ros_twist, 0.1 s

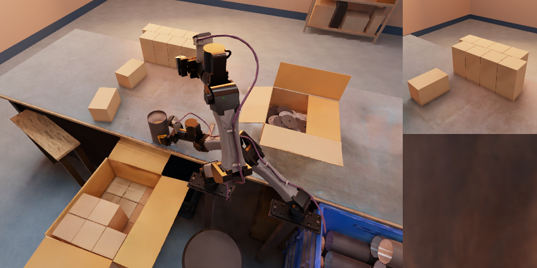R 174 515 70, 0 99 -12, 100 0 -2, 92. L 156 321 551, 76 65 -9, 65 -76 0, 93. Camera -488 50 975, 60 23 -77, 36 -93 0

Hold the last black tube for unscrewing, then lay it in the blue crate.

right_twist: {linear: {x: -0.005, y: -0.022, z: 0.088}, angular: {x: -0.22, y: 0.48, z: -0.01}}
right_gripper: {position: 0.060}
left_twist: {linear: {x: 0.000, y: 0.000, z: 0.000}, angular: {x: 0.00, y: 0.00, z: 0.00}}
left_gripper: {position: 0.093}
